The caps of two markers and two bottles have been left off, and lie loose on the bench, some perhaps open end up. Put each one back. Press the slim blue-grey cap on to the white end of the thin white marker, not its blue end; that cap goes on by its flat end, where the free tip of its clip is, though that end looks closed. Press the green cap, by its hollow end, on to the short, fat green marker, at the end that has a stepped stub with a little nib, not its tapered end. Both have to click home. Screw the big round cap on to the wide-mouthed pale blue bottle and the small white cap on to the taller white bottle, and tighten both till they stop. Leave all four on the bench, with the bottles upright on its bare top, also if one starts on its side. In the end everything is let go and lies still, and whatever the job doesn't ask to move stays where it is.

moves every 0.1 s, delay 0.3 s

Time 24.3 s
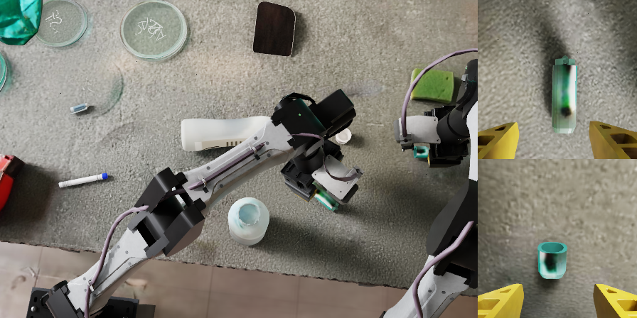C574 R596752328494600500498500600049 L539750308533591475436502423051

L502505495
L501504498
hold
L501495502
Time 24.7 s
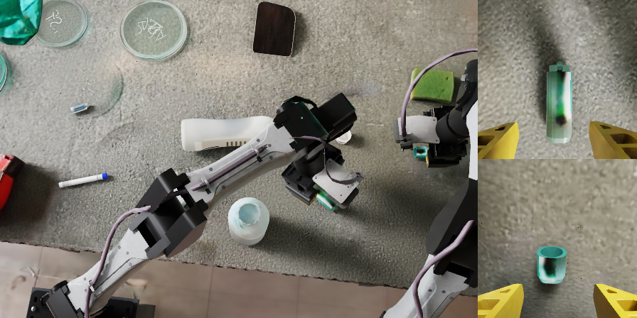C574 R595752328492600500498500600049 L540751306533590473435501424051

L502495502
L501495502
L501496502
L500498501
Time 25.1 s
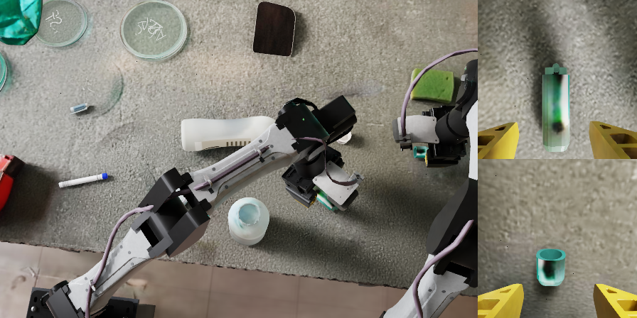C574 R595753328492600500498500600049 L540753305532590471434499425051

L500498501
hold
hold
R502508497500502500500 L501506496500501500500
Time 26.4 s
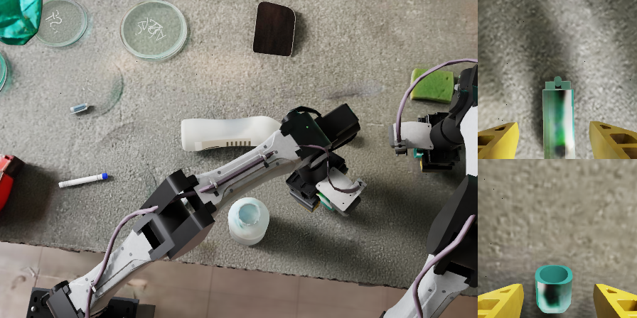C574 R594759327492600501500499600049 L543757303533590472433502426051

R500502498499501500495 L498506496499499502494
R500502498 L498506496
L498506496
L498506496
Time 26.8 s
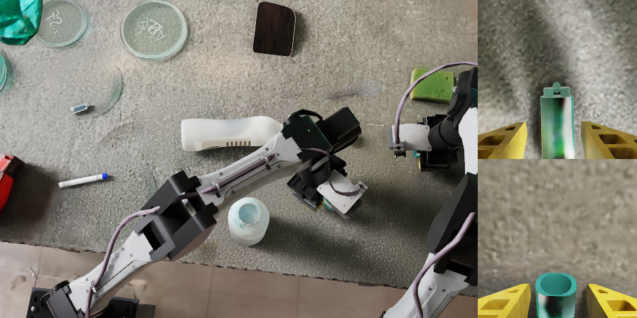C574 R594761327492600501500499600039 L543758302533590472432502426039

R500501499500501500470 L497506496499499502470
R500501499500501500470 L498504498499499501470
R500501499500501500486 L499501500500500501486
R500501499500501500487 L499501500500500501487
R500501499500501500487 L499501500500500500487
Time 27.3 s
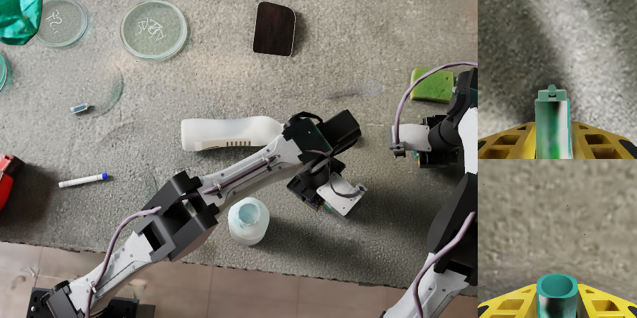C574 R594761326492600500500500600023 L543759301532590471433500426023

L499501500500500500487
hold
hold
hold
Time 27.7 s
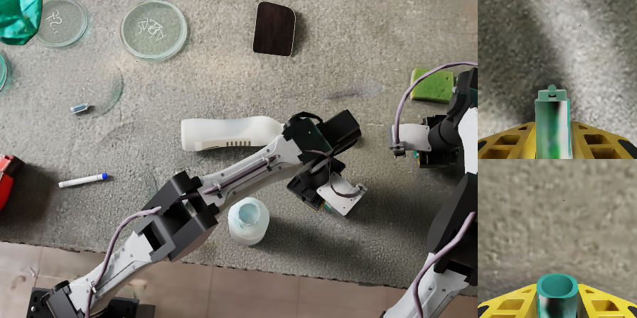C574 R594761326492600500501500600023 L543759301533590471433500426023

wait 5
R500493499 L499492500
R500485500 L499482500
R497472496 L494469506492494498490
R495459494503499499490 L492457514485487494490
R486452486509497498490 L490456515474478493490
R476447474514495498490 L486456517466471493490
R466448463517492498490 L493455509461467495490
R461453461519490499490 L499455497457467497490
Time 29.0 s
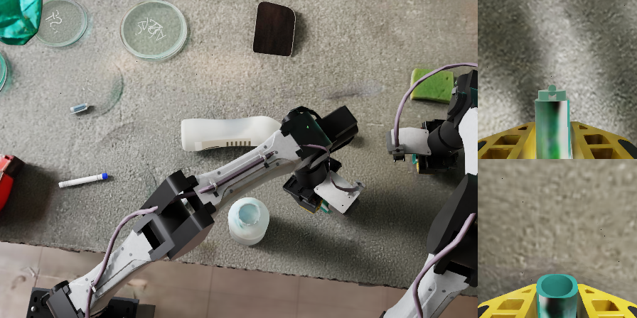C574 R592759322490599496501505600023 L539754300531587463438489423023

R462456461520488499490 L506455483454469501490
R465459462521488499490 L510453477452470503490
R466463466522488498490 L517448470451473506490
R466468468522488497490 L520444465450475508490
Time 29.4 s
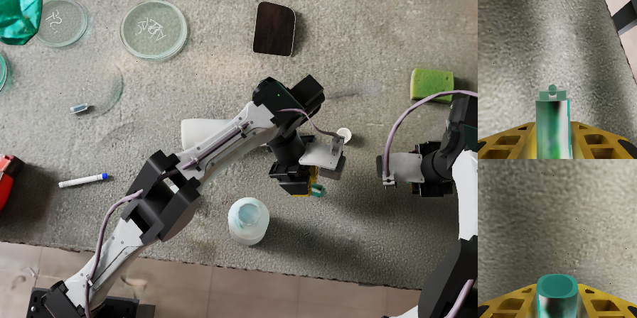C574 R583746308492599509496491599023 L534749304546570445466457416023

R468477478517491498490 L524445467457482507490
R470485486512494499490 L525446469462488506490
R477492494507497500490 L523454482475493502490
R483495496504500500490 L518463494485495500490
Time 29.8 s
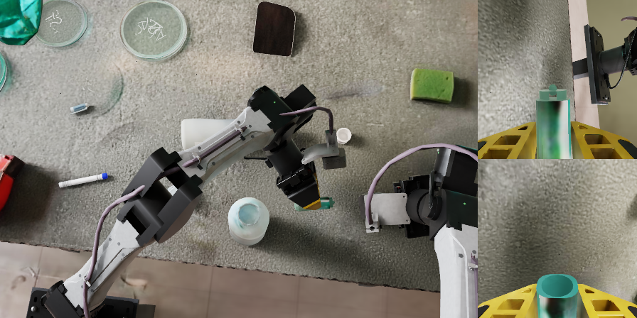C574 R572736295493595529485470594023 L538744295557546432495419441023

R492493500503501499490 L512469502493497497490
R497492501503501499490 L509473505498498495490
R500492501503501499490 L506478504500499494490
R500492501503501498490 L505480503501500494490
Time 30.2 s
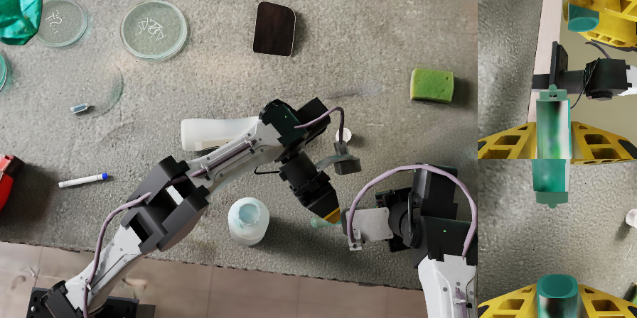C574 R564735292491594534480465592023 L544737288559532426506407464023

R500492501504500498490 L504481503501500494490
R500492501504500498490 L504481502501500494490
R501493501503500499490 L503483502501500495490
R500496501 L502486502501500496490
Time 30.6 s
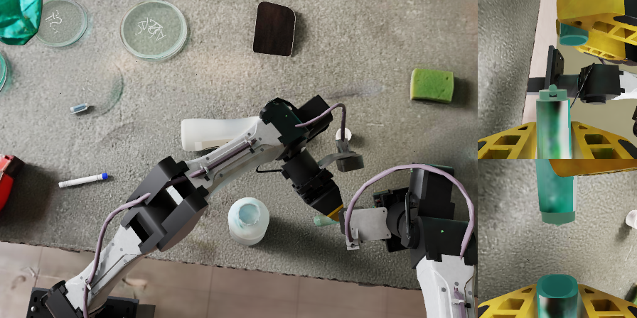C574 R564735292491594534481465592023 L545736289560531426506406466023

R500498501 L502488502502500497490
R500498501 L500491501
R500498501 L499494501
R500498501 L499495500
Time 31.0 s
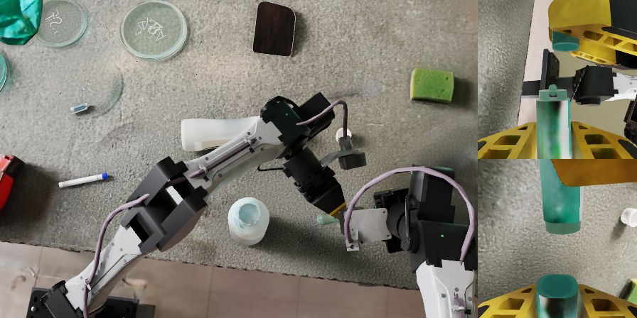C574 R564734292492593536481463591023 L546733289561529426503406466023

R500498501 L500496501
L499499500
R500498501
R500498501 L499502500
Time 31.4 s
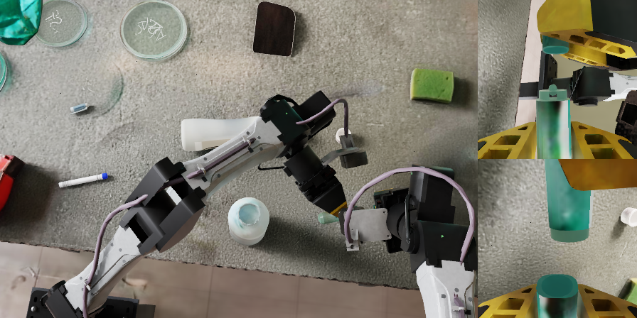C574 R564733292492593536481463591023 L546731289562529427502406465023

R500498501 L499502500
L499502500
L499502500
L499502500
L499502500
L500502500
L500502500
L500502500
L500502500
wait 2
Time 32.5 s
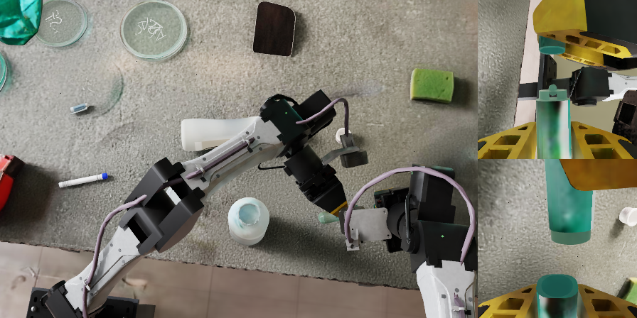C574 R564733293492593536481463591023 L546731289562529427501407464023

L500502498
L500502497
L500502496
L501501496
L501500496
L501500496
L501501496
L501501496
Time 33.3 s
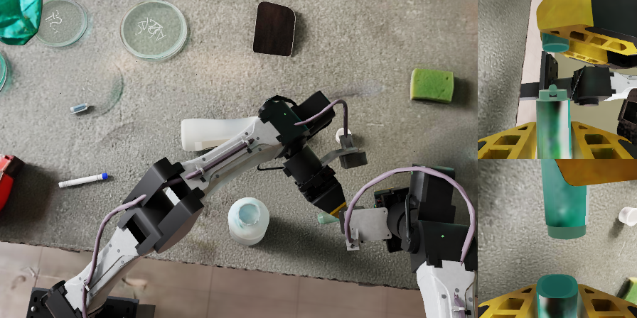C574 R564733293492593536481463591023 L546731289562529427501407464023

L501501496
L501500497
L501500498
hold
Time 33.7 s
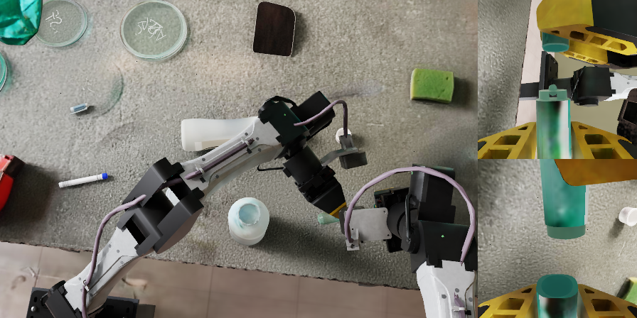C574 R564733293492593536481463591023 L546732289562529427502407464023

hold
hold
hold
R496500500500498500490
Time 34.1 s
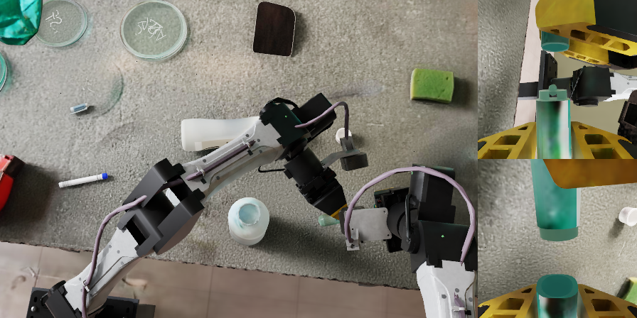C574 R564733293492593536481463591023 L546732288562529427502407465023

R492500500500497500490
R491500500500496500490
R492500500500496500490
R493500500500497500490
R493500500500497500490
R493500500
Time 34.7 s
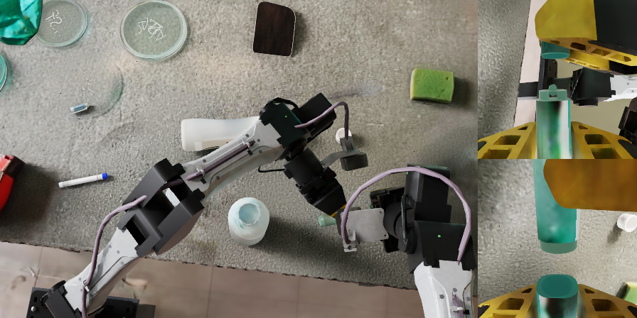C574 R562733293491593536478463590023 L546732288562529427502406465023

R494500500500497500490
R493500500
R492500500500497500490
R492500500500497500490
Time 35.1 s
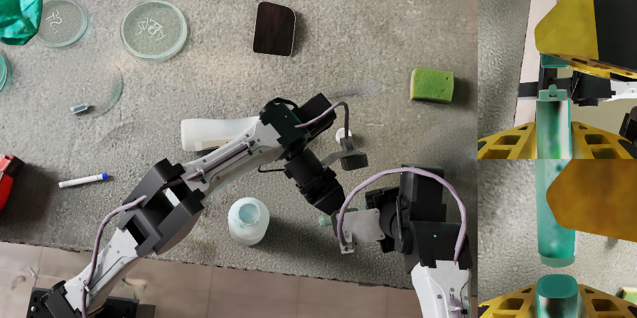C574 R560733293490593536475463590023 L546731288562529427502407465023

R493500500500497500490 L499502501
R491501499500502501490
R490503497500506502490
R484503495500505506490 L501500501500500499490
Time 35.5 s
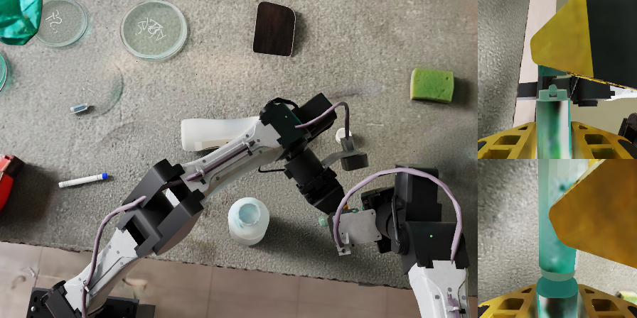C574 R559733292490593535473463589023 L546731288562529427502407464023

R479504494499501508490 L502498500501501498490
R471505491497497512490 L504497500501501497490
R464505489496493515490 L506495500502501496490
R459505488496491518490 L508493499502501495490
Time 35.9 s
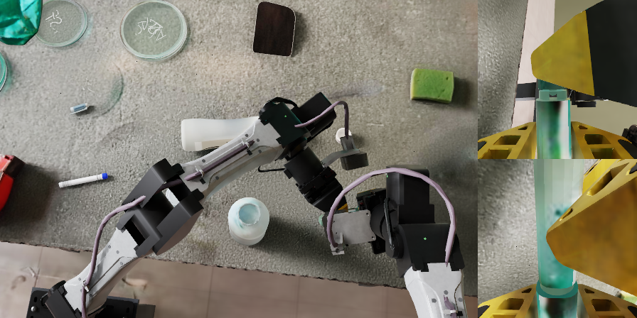C574 R556733292490593536476463590023 L546730288562528427501406465023

R453504486495489522490 L509490499502501494490
R456504486495489522490 L508491499502501495490
R457504486495489521490 L508491499502501495490
R469505490496493516490 L505495501502500497490
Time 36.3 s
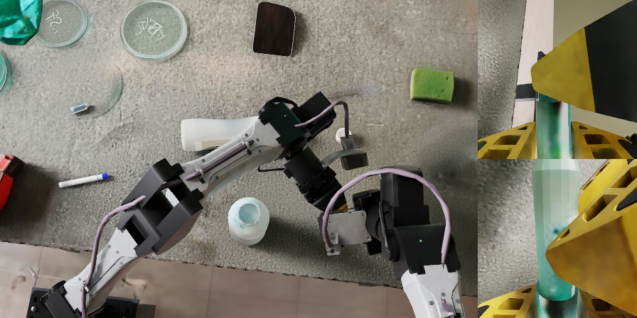C574 R555732292490593536477463590023 L546730288562528427500407464023

R481506494498496510490 L502499502501500499490
R490506496499499506490 L500502503500499501490
R499506498499501501490 L499504503500499502490
R499506498 L499504503
R498506498 L499504503
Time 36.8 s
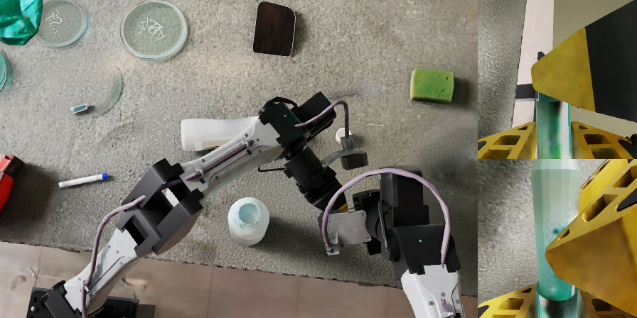C574 R555732292491593536477463590023 L546730288562528427500407465023

R498506498 L499504503
R498506498 L499504502
R498506498 L499504502
R498506498 L499504502
R498506498 L499504502
R498505498 L499503502
R499504498 L500502501
R499503498
R499502498
R499502498
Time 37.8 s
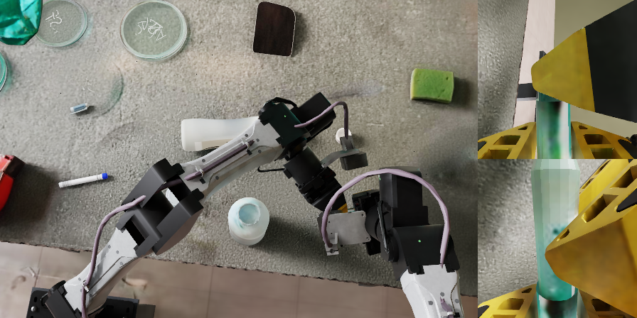C574 R554733292490593536477462590023 L546731288562529427501407464023

R499502498
R499501498
R499501498
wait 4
R499501499500500500522
R499501499500500500522
R500500500500500500515
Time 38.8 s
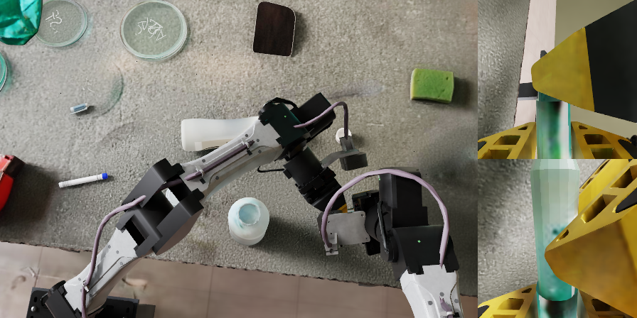C574 R554734292490593536478462590023 L546731288562529427501407464023

R504498502
R504498502
R504498502
R508489500
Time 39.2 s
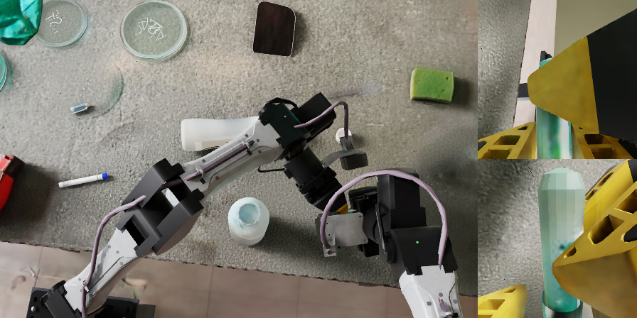C574 R553734291488593535479463590044 L546731288562529427503406465023

R511481498
R512467491505499498500
R512457485509500498500
R506463479511499499500 L501506500508501501490
R500471481512498499500 L502511499515501502490
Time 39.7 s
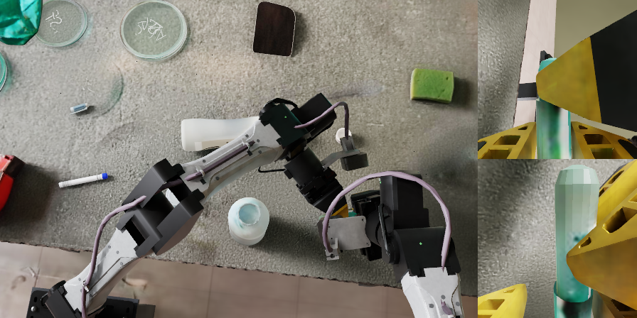C574 R554734289488594533478466591044 L546731288562529427502407464023

R499482491508498499500 L503519503528501505490
R500491497504499499500 L502523506537501507490
R500497502 L503523507545502509490
R500498502 L504523511549502511490
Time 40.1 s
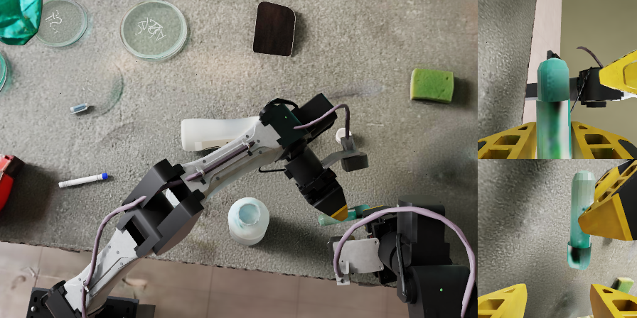C574 R556722280489590542478457588045 L547734289561535429502410457023

R500499502 L504526518551501512490
R500499503 L502529524552499513490
R500498502 L501529532551497513490
R501498502 L499526537550496513490
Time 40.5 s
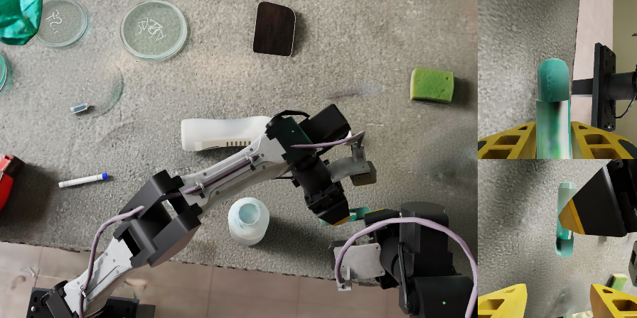C574 R556721279489589544478455587045 L549742290556565449506435424023

R501497502 L498521534540495511490
R501497502 L496517529530495508490
R500497502 L495513521518496505490
R500498501 L495513513511497504490
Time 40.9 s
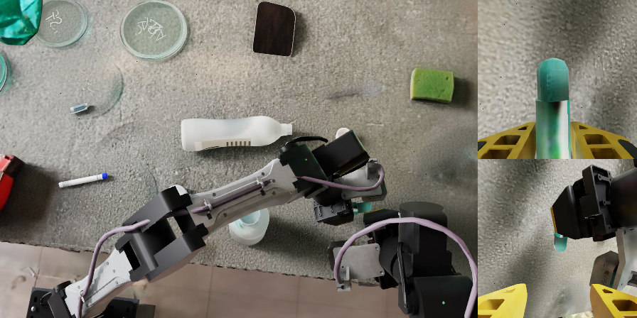C574 R556721279489589544477455586045 L551752296548587485510478403023

L496511507506498502490
L497511504504498502490
L497510502503498502490
L498507502503498502490
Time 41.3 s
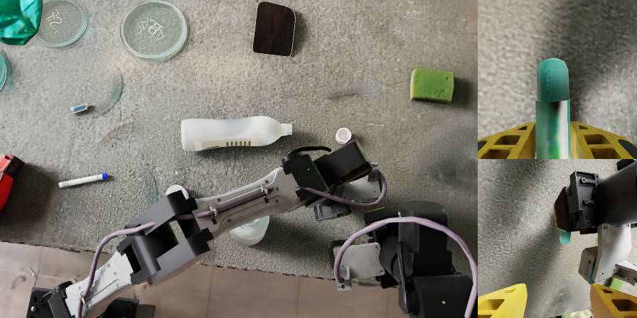C574 R556721280490589544477455586045 L551756301545589502512496401023

L498506501502498502522
L498506501502499502522
L498506501502499502515
L498506500502499502500
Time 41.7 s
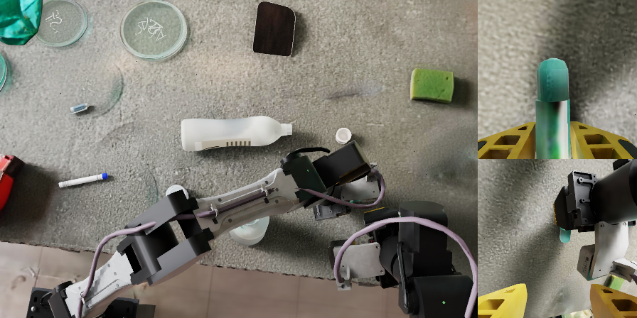C574 R556721280490589544477455586045 L551757302545589503513497401023

L498506500
L499505499
L500503500
L500503500
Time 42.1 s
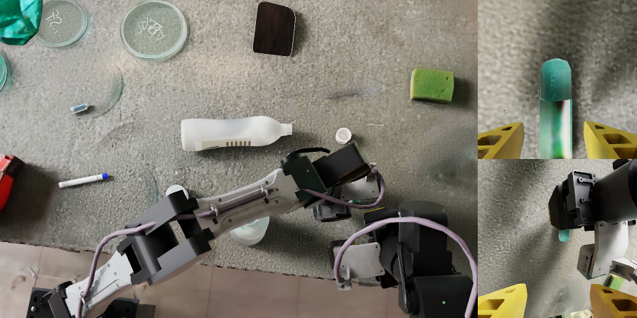C574 R556721280490589544477455586045 L550758302544590505513499401043

L500502500
L500503500
L499503499
L499503499
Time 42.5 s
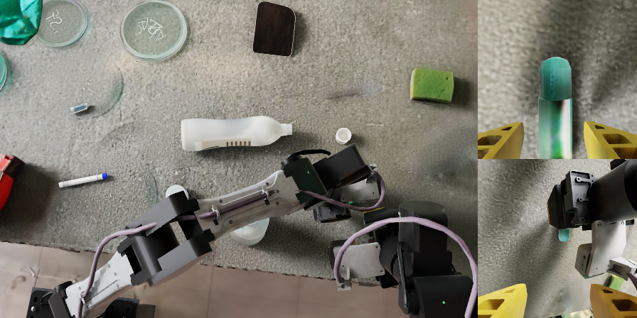C574 R556721280490589544477455586045 L550758302543590506513500401043

L499502499
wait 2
R500500495496506505500 L497495501
R499501490492513509500 L493489502
R496501484485523516509 L489479502
R493501481481531521509 L485468501
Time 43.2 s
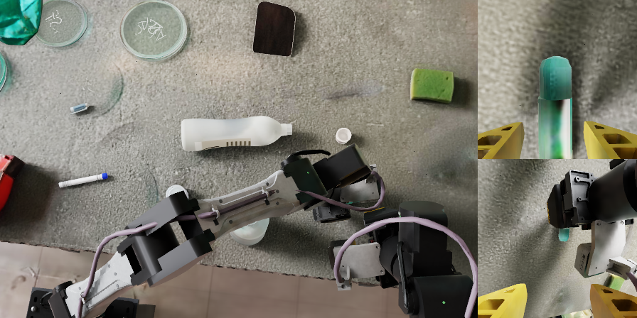C574 R556721280490589544477455586045 L550758302543590506513500401043

R489501482477538524511 L484454503501497497500
R486500484476543525507 L485441507501495495500
R483500488474546524510 L479442517499483495507
R482500491472547523507 L471451526496473496507
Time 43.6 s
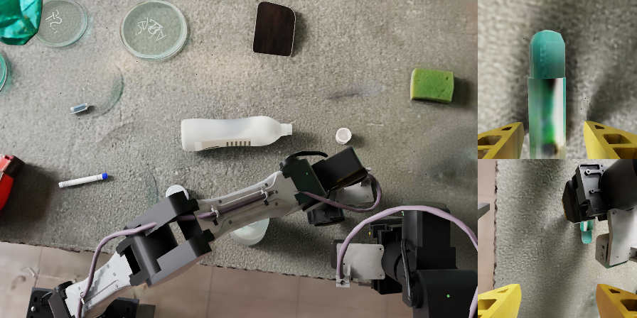C574 R555721274486594531500469595055 L546759300538592503513498401043

R480501497470548521510 L463464531493465499507
R478502500469548520507 L459473532491461500500
R476504504468548518510 L457478529490460501507
R475504505466548516507 L454479526490459501505
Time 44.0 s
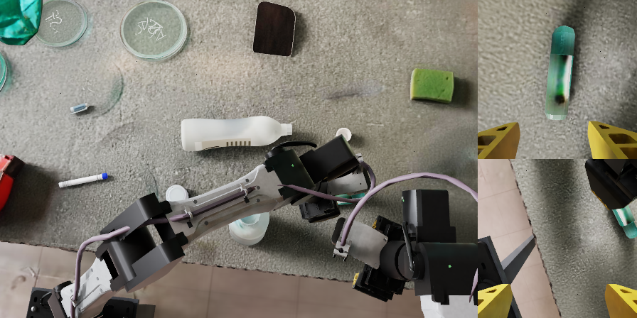C574 R551722270475596511542501591068 L540747303539592506527495404051

R474505507464548515509 L452479523491459501507
R473505509462547514507 L450479521492459501505
R471504511460546513510 L447480516492459501506
R470503512460545512507 L444481513492459502500
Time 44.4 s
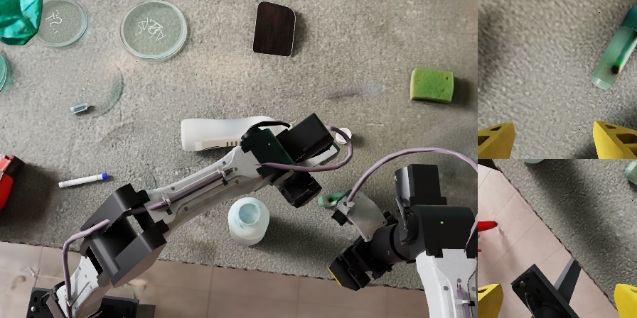C574 R546725272462592494574534557081 L526746310530595508562487422059

R470502513459544511500 L442483508492459503506
R470501515458543511500 L441484505493459503505
R471499519457542511500 L440486499494459504500
R473498521456541511500 L440486495495460504500
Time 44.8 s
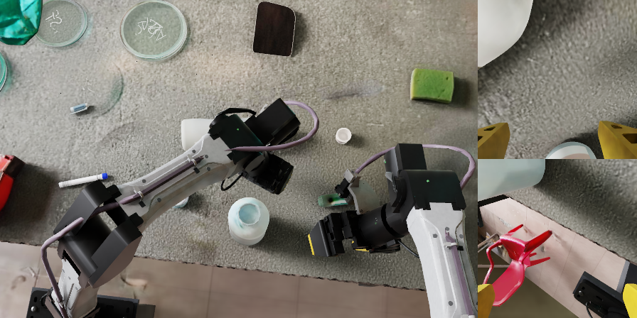C574 R539728275447582479583555503092 L509745314520598506588485454066

R474497523456540511500 L441488491496460505500
R475496524455539511500 L441491488496461506500
R477495527454538512500 L444496485497462506500
R478493529453537513500 L446501483498463507500
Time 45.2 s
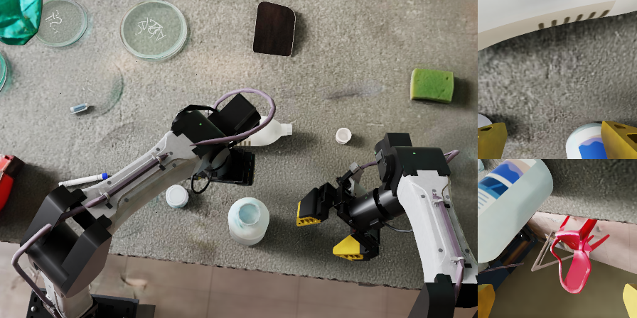C574 R532729280432568471572552454092 L492745312512599504599488488069

R475494526457532512500 L461508488500472505500
R472495522462527512500 L475514495501480503500
R473497512473519509500 L487513501502488501500
R473499501480512507500 L491510503502493501500
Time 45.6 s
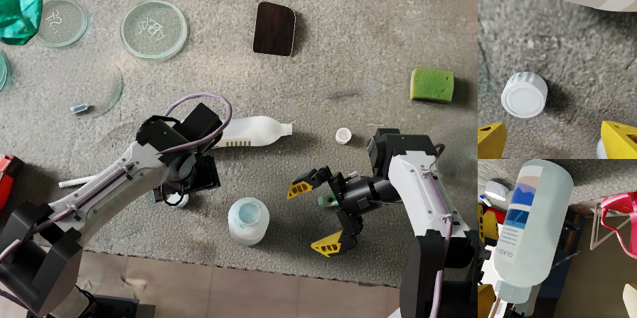C574 R525731288415546474541524412092 L472747305502600499596498528069

R483500493483507505500 L493504504502496501500
R491496491486505503500 L494500504502497501500
R497495493491504503500 L494499504502497501500
R498496493494503503500 L494498504502497501500
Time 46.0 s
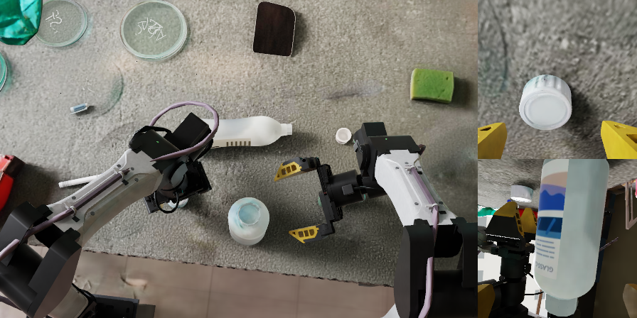C574 R517732294409536481524510403092 L469752303501600499592500538069

R498496493496502503500 L494498504502497501500
R498497493496502503500 L495497504502497501500
R498496495498501502500 L495497503
R499497497 L497497502
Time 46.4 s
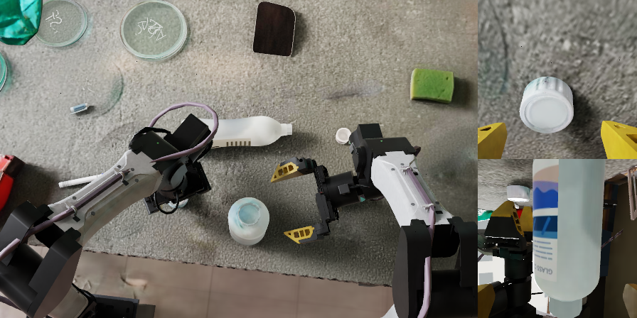C574 R516732293408534481522502402092 L469753303501600499592500539069

R499498499 L498497502
L500497501
L501497501
L501498500
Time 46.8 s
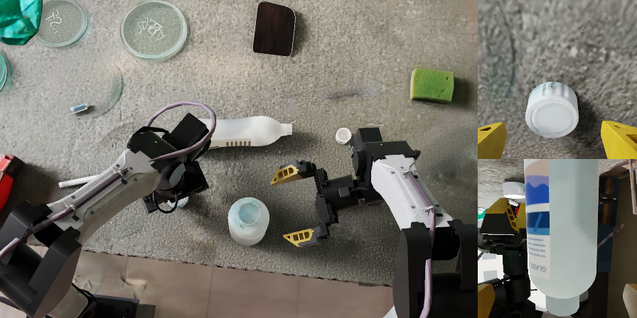C574 R516731292407532481520500402092 L467753304499600500591501541069

hold
hold
hold
hold
